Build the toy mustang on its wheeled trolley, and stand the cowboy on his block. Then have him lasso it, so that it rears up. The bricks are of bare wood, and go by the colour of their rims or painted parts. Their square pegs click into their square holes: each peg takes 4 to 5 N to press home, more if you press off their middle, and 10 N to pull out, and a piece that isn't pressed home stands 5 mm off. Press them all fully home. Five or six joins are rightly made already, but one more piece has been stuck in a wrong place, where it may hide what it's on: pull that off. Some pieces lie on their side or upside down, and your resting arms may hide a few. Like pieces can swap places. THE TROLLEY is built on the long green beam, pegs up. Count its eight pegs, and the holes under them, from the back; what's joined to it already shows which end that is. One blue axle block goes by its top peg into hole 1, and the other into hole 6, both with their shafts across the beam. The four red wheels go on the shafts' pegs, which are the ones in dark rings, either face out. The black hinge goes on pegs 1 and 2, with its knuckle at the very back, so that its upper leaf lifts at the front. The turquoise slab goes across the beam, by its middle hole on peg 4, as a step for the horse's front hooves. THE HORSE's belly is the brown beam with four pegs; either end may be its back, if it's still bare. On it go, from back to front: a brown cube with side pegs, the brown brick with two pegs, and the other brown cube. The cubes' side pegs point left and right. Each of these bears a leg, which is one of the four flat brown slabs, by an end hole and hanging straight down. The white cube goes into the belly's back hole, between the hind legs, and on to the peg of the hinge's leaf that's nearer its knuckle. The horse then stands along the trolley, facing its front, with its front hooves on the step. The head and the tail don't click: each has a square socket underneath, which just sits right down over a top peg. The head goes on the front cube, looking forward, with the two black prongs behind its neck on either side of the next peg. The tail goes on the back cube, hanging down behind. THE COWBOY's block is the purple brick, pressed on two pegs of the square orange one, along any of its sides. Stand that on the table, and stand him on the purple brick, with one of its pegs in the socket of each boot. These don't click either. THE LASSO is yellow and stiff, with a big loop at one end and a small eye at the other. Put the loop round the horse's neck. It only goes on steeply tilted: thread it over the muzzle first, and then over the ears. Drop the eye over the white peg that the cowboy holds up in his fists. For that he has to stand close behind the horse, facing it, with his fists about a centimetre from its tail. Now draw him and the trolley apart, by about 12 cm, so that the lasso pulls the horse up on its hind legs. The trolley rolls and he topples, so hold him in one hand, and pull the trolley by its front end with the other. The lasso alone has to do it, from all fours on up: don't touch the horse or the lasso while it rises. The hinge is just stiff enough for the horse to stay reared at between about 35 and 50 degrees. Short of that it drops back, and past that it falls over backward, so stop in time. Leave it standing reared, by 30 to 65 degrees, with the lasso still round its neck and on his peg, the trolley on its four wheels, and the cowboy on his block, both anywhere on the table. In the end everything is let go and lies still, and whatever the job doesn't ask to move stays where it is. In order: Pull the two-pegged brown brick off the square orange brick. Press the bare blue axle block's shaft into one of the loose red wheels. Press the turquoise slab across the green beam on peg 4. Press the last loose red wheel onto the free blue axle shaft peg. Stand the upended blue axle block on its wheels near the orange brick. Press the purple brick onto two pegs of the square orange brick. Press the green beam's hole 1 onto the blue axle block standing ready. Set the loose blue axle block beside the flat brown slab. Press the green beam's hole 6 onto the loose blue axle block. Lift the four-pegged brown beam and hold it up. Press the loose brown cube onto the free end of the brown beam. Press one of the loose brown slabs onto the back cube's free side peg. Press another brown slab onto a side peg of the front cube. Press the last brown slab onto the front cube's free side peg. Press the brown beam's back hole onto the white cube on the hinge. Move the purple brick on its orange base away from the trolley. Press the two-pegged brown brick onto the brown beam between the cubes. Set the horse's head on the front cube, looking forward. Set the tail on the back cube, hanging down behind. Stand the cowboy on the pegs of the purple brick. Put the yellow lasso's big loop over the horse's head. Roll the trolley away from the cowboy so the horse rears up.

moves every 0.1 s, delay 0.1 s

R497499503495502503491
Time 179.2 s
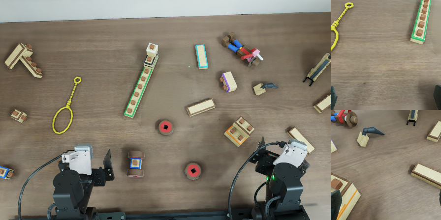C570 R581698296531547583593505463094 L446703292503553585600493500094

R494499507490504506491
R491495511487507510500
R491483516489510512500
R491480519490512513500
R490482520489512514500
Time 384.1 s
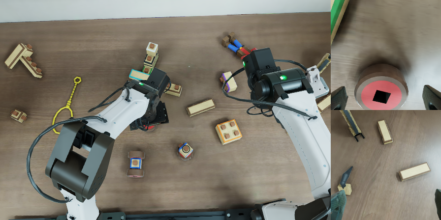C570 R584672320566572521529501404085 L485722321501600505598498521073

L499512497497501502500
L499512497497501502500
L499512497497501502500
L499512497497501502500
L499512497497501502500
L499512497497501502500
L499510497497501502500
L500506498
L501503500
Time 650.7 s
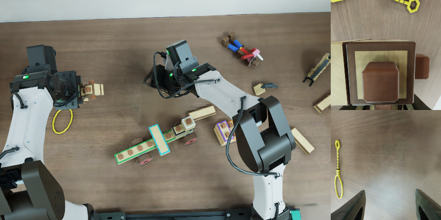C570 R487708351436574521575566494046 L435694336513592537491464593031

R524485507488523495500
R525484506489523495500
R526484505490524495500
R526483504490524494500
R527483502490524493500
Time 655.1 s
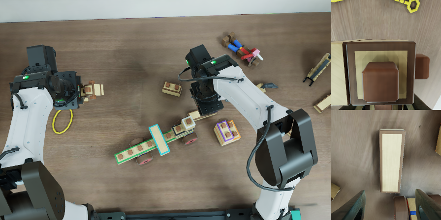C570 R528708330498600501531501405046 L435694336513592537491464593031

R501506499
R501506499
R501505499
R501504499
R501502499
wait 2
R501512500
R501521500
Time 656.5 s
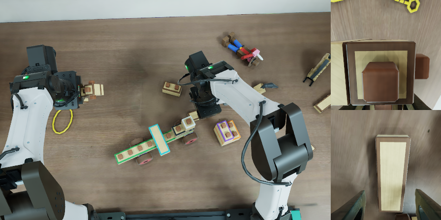C570 R529717331498600500531500405046 L435694336513592537491464593031

R500509498
R500507499
R500508500
R500510500
R500511499
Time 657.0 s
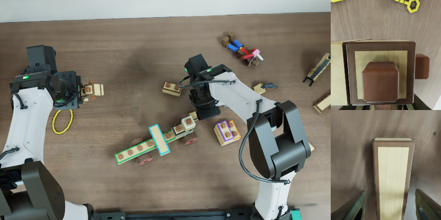C570 R529721330498600500531500405046 L435694336513592537491464593031

R500508499
R500505499
R500503500
hold
hold
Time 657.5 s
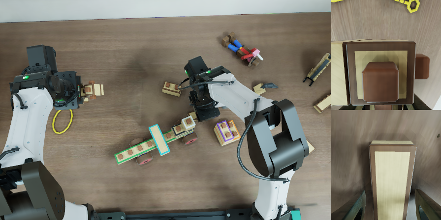C570 R529723330499600499531500405046 L435694336513592537491464593031

hold
R500501500500500500460
R500501500500500500460
R500501500500500500470
R500501500500500500470
R500500500500500500470
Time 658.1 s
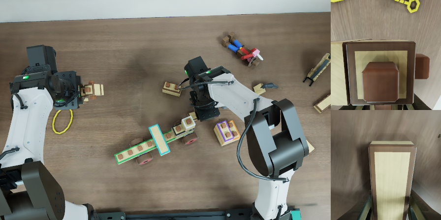C570 R529723330499600499531500405031 L435694336513592537491464593031

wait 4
R498486502502500501490 L511499502506505499490
R496471505504500502490 L521499503512509499490
R495470506505500502490 L521498501510509499490
R492457512508500504490 L526497499510511498490
R489443518511500506490 L529497502513512498490
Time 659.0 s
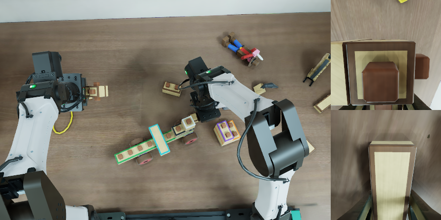C570 R530722329500600497531497405031 L439694338514588546498454589031

R488447518511500506490 L525499500510511497490
R485444517513500507490 L524499499508510497490
R484443513513500508490 L523499501509510497490
R483437512513500509490 L526498501510511498490
R484445511512499508490 L521498499507509498490
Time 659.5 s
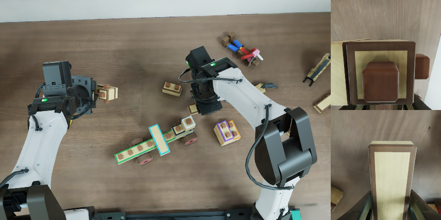C570 R528709332496600505529506405031 L447693339520579558508440580031

R481444510513499509490 L521498499508509498490
R479443507512498509490 L523498501510510497490
R478437507513498510490 L526499500510512497490
R476432508514498511490 L528499499510513498490
R476431507514499512490 L529499499511513498490
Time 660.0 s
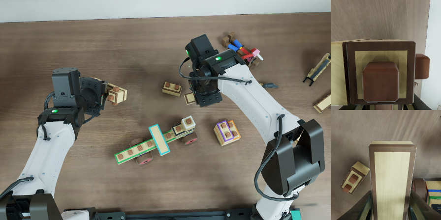C570 R524695336491598516529518406031 L454693340527570566516429569031

R477434505513499512490 L528498499511513498490
R476435504513498512490 L529499499512513498490
R476434503513498512490 L530499499513514498490
R478441502511498511490 L527499498510512498490
R474450508512498511490 L530500498511514498490
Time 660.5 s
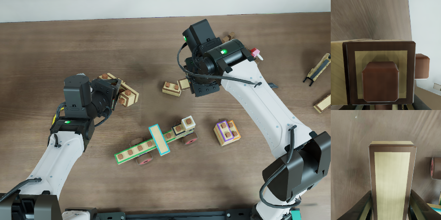C570 R518679339483595527527531409031 L464692341537556574524417550031

R470459514513498512490 L533499499514515499490
R474468510511498510490 L537502498514517499490
R482477504506498507490 L538509497513517500490
R488482499503498505490 L538514498512518500490
R489482500503498505490 L537514497512518500490
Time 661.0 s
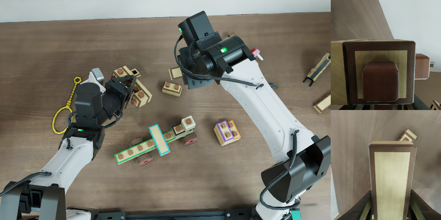C570 R512671343476590536524541412031 L476687343551534579530407521031

R489483499503497504490 L537514497512518501490
R489484499503497504490 L538513497513518501490
R490485499503497504490 L538513497513518501490
R490485499503497504490 L537514496513518502490
R490485498503497504490 L537513496514518502490
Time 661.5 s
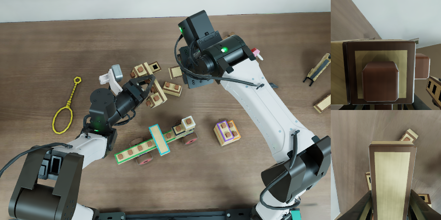C570 R512670343476590537524542412031 L490687344566515573531405491031

R490485499503497504490 L536510498514517502490
R490485499503497504490 L528507500510513502490
R490485498503497504490 L522498500508510501490
R490485499503497504490 L518491500507508500490
R490485498503497504490 L517489500507507500490
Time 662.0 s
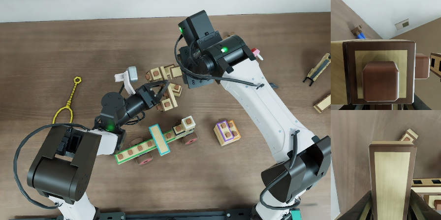C570 R512670343476590537524542412031 L500689343577506564530409473031

R490485499503497504490 L516491500505506500490
R490485498503497504490 L514491501505506500490
R490485498503497504490 L513490501505505500490
R490485499503497504490 L513489501506505500490
R490485498503497504490 L513489501506505500490
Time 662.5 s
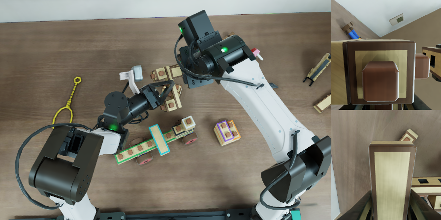C570 R512670343476590537524542412031 L503687341579504561529410468031

R490485499503497504490 L512488502506504499490
R490485499503497504490 L509489503505504499490
R490485498503497504490 L507491503504503499490
R490485498503497504490 L506493504503503500490
R490485498503497504490 L506493504503503500490
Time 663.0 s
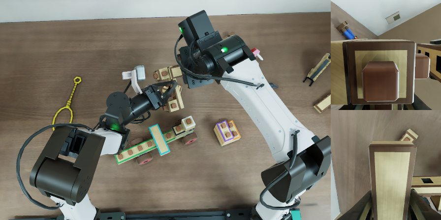C570 R512670343476590537524542412031 L505686341580502559528411465031

R490485499503497504490 L506493504503503500490
R490485499503497504490 L506493503503503499490
R491485499503498504490 L506493503503502499490
R492485499503498503490 L506493503502502499490
R492486499503498503490 L506494504502502499490
R492486500503498503490 L505494504502502499490
R493486500503498503490 L505494504502502499490
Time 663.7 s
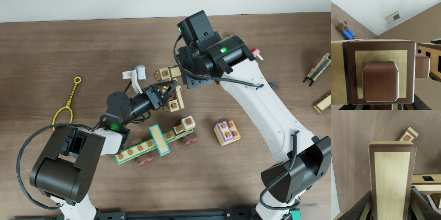C570 R511670343475590537524542413031 L505686341581502559528411465031

R493486500503498503490 L505494504502502499490
R493487500502498503490 L505494504502502499490
R493487500502498503490 L505494504502502499490
R493487500502498503490 L505495503
R494490499502498503490 L504499501
R494490498502498503490 L502502500
R494491498501498503490 L502503500
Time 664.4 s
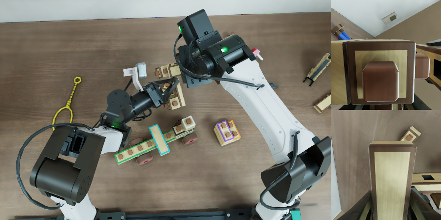C570 R511669344475589537524543413031 L506684342581500558527412462031

R494491498501498502490 L501503500
R494491498501498502490 L501503500
R494491498501498502490 L501503500
R494490498501498502490 L501503501
R494491498501498502490 L501503501
R495492499 L501503501
R496495498 L501503501
R496495498 L501503501
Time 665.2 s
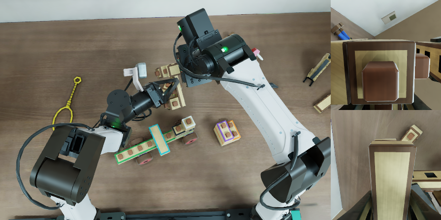C570 R511668344474589538524544413031 L506684342582500558527412462031

R496495498 L501503500
R496495498
R496495498
R496495498
R496495498
R497496499
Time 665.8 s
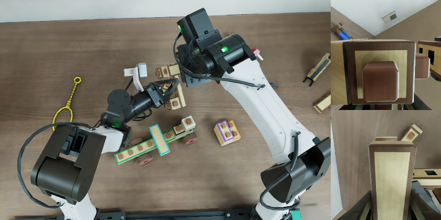C570 R510668344474589538524544414031 L507684342582500558527411462031

R498497499
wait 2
R498502501
R496505503 L499500500
R495507504 L499500499
R495508505
R495508505
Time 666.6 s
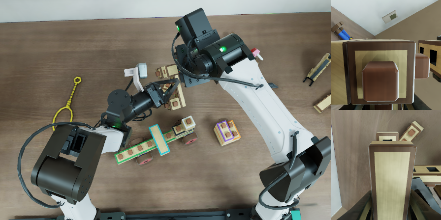C570 R509668344473589537525544414031 L507684342582500558527411463031

R495508505501499501490
R495509505
R498510502
R499511500
R500510499
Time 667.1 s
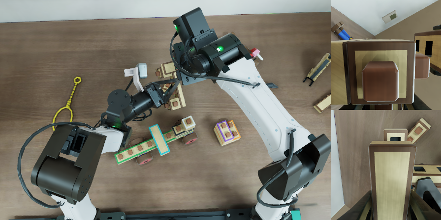C570 R507668345471587539524546415031 L507684342582500558527411463031

R500510499
R500510499
R500510499
R500510499
R501510499
R501509498
R501506499
R501505499
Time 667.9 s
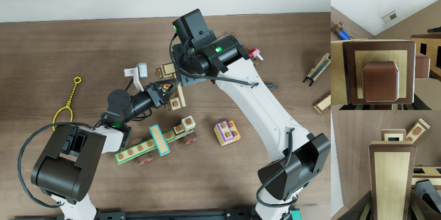C570 R507669345471588539524546415031 L507684342582500558527411463031

R501505499
R501505499
R501504499
R501504499
R501504500
R501503500
R501503500
R500503500
R501503500
R501503500
R501503500
R501503500
R501503500
R501503500
R501503500
R501503500
R501502500
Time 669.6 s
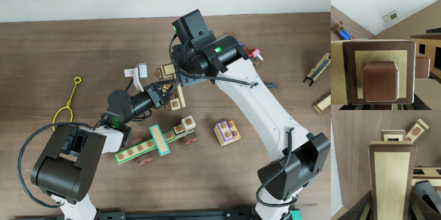C570 R507670345471588538525545414031 L507685341582501558527411463031

hold
hold
hold
R500501500
R500502499
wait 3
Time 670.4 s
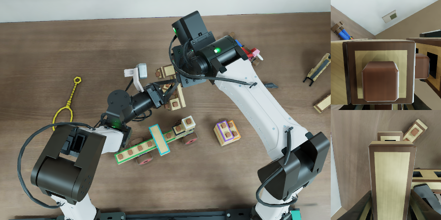C570 R507672345472588537525544414031 L507684341582501558527411463031

hold
hold
hold
R499498500
R499498500
hold
R500498500
R500498500
hold
hold
R500498500
hold
R500498500
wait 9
R500498500
R500497500
R500497500
R500497500
R500497500
R500497500
R500497500
R500497501
R500497501
R500497501
R500497501
R500497501
R500497501
R501497501
R501497501
R500498500
R500498501
hold
hold
hold
hold
hold
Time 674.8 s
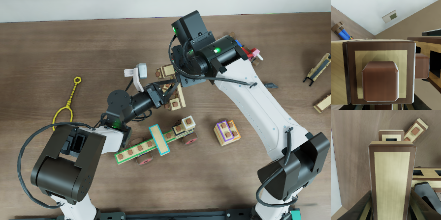C570 R507671345471588538525545414031 L507684341582501558527411463031

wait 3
R500504500499500499490
R500507501
R500509502498500499490
R499512502497500498490
R499514503497500498490
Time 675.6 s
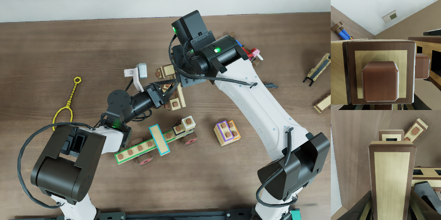C570 R507671345471588538525545414031 L507684341582501558527411463031

R499516503497500498490
R499514502497500498490
R499512502
R499511502
R500510502
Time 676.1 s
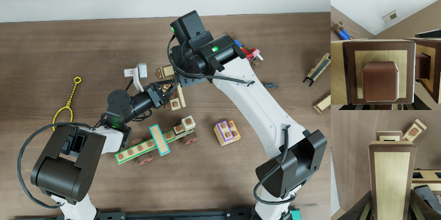C570 R507672345472589536525543413031 L507684341582501558527411463031

R500509501
R500509501
R500510501
R500509501
R500510501
R500509502
R500510501
R500509501
R499509501
R499509501
R500509501
R500509501
R500509501
R500509501
R500509501
R500509501
R500507501
R500505501
R500505501
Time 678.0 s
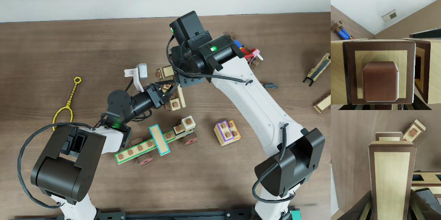C570 R507674346473589536526542413031 L507685341582501557527411463031

R500505501
R500505501
R501513501498501498490 L503491498504502500490
R502519501497501497490 L506485496507504499490
R503524501497501496490 L508480494509505499490
R504528501496502495490 L509476493511506499490
R505531501495502494490 L510474491512507499490
R505531500495502494490 L511473491512507499490
R506532500495502494490 L511471490513508499490
R507534500495502493490 L512469489514508499490
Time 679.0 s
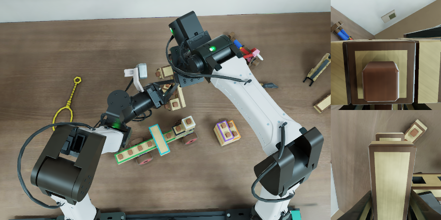C570 R506674346473589536526543413031 L507684341582500557526411462031

R507536499494502493490 L513466488515509499490
R508538499493502492490 L515464486516510499490
R508539499493502492490 L515462485517511499490
R508539499493502492490 L515462485517511499490
R508538499493502492490 L515461485518511499490
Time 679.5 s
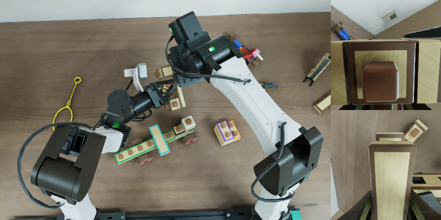C570 R506675346473589536526543413031 L507684341582500558527411463031

R508538499493502492490 L515461485518511499490
R508538499493502492490 L515461485518511499490
R508538499493502492490 L515461485518511499490
R508538499493502492490 L515461485518511499490
R508538499493502492490 L515462485517511499490
R508538499493502492490 L515464486517510499490
R506527499495502494490 L509476490511507499490
R504516499497501497490 L504489495505503500490
R502506500499501499490 L499501499500500500490
R499496500501500501490 L494513503494496501490
R500496500501500501514 L494512503495497501490
R500497500500500500508 L495511502495497500490
R500498499500500500506 L495512502495498501490
L495519503492497501490
L495520503491497501490
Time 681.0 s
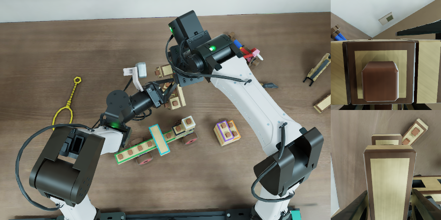C570 R506674346472589536526543413039 L506682341582498558527413459031

L495520503491497501490
L495520503491497501490
L495520503491497501490
L495520503491497500490
R505487496501500501500 L495520503491497500490
R510474492502500501500 L495520503491497500490
R510474493503500501500 L495520503491497500490
R512462492505500503500 L494519504491496500490
R514452490506499503500 L495519504491497500490
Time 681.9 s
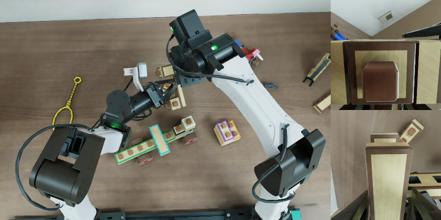C570 R507672344473590535526541413038 L507682341582498557526413459031

R512456491506499503500 L495518504492497501490
R523469495505498502500 L495518504493497501490
R536486496502498500500 L495517504494497501490
R546497495500497498500 L495516504494497501490
R534500492499497498500 L495516504494497501490
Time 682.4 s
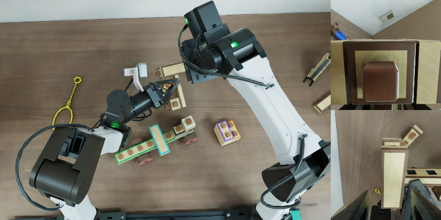C570 R517663344474589538525544414038 L507683341582499557526412461031

R530504491498495497515 L495516503494497501490
R533508491497494497515 L495516503494497501490
R541513490496494497507 L495516503494497501490
R533507492498495498500 L495516504494497501490
R531507491498495498500 L495516504494497501490
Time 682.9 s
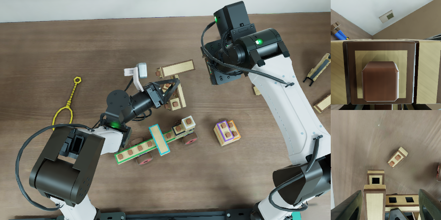C570 R530667344477591534529540413052 L507683341582499557526412461031

R533508490497494497500 L496515503494497501490
R540511490496494497500 L497515502494497501490
R532508491498495498500 L497514502495497500490
R531508491498494498500 L496513502495498500490
R532509490497494498500 L496513502495498500490
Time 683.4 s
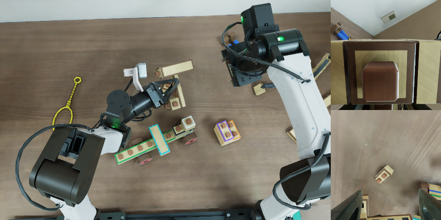C570 R543673343480594529533534412052 L506683341582500558527411462031

R539511490497494497500 L497513502495498501490
R530509490497495498500 L497514502496498501490
R529511490497494498500 L497513502496498501490
R532513491496494498500 L497513502496498501490
R539517490495495498500 L497513502496498501490
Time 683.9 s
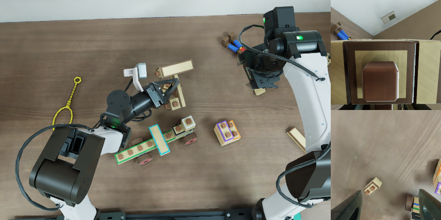C570 R556676343482595525537530412052 L506683341582500558526411462031

R530515491495495498500 L497513502496498501490
R529518491494494498500 L497513502496498501490
R532520492494494498500 L497513502496498501490
R540522493493495498500 L498511502496499501490
R529518493494495499500 L499509501497499500490
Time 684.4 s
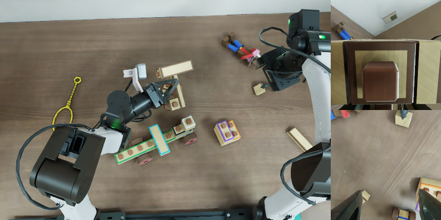C570 R573681342486597521541525412052 L506685341581501559527411464031

R528516493495495499500 L499506501
R532514495496494498500 L499506501
R540515495495495498500 L500505500
R530512496496496498500 L500504500
R530509499498495498500 L500504500
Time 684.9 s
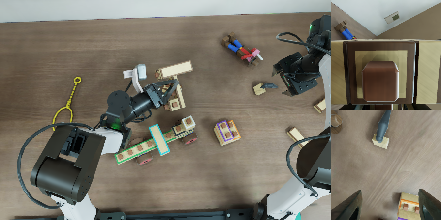C570 R584687340487598514544518412052 L506686341581502559527410465031

R535507499499495497500 L499503500
R543510499498495496500 L499503500
R533509497497496496500 L499503500
R532509497497495496500 L500503500
R536508498497495496500 L500503500
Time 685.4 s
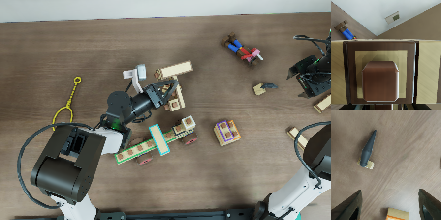C570 R597691340489599511547515413052 L506686341581502559527410466031

R544511498497495496500 L500503500
R535509497497496496500 L500503501
R534509496497496496500 L500502501
R537508497497496496500
R543511497496495496500
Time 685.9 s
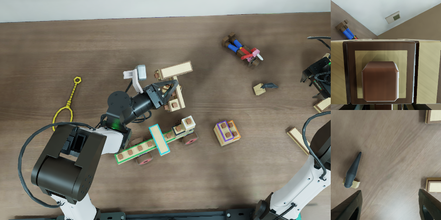C570 R610694341492599508551511415052 L506686341581502559527410466031

R535510495496497497500
R534511495496496497500
R536509496497496496500
R540510497497496496500
R534510495496497497500
